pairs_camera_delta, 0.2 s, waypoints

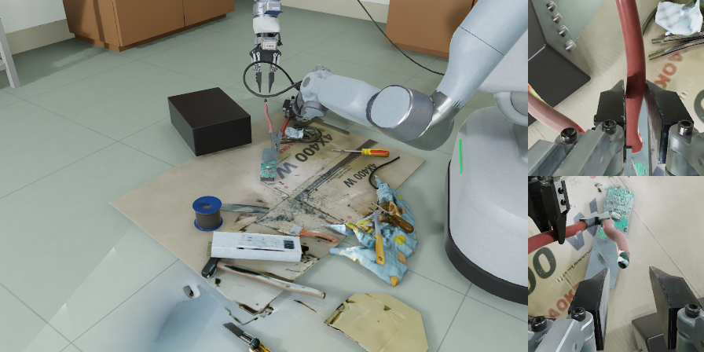R 3 -263 1421, -2 99 11, -97 1 -23, 28. L 75 -177 1435, -23 11 97, 92 35 18, 13. Camera 791, 0 -84 -55

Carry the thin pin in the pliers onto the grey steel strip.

R: position x=+3 y=+21 z=+2 rotation rx=+0.0 ry=+0.3 rz=-0.2 grip=-1 | L: rotation rx=+0.0 ry=+0.0 rz=+0.1 grip=-13
